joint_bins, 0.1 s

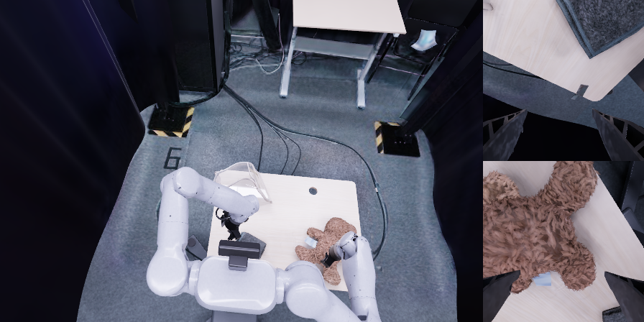R joints -134 -41 116 -110 163 -36 -74, 201 -400 167, 4 15 -99, -76 64 7, 80. L joints -4 -83 44 -96 -145 59 39, 255 80 185, -20 33 -92, -86 -50 1, 64. Camera -107 -4 1539, 48 2 -87, 9 -100 2

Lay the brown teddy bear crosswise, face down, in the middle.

121 118 131 128 123 121 138 246 122 111 141 135 132 128 105 198
